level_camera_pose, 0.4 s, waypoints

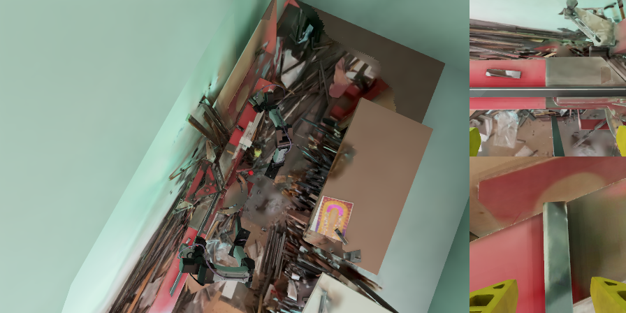R 162 1432 518, -41 81 43, 73 0 69, 48. L -239 1183 -410, -41 89 19, 41 0 91, 94. Camera 1578, 0 100 9, 100 0 0
R541858379459581543573500569048 L440796148459589519541500591094

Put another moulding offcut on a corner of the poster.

R539871384459581543573500569049 L440796147
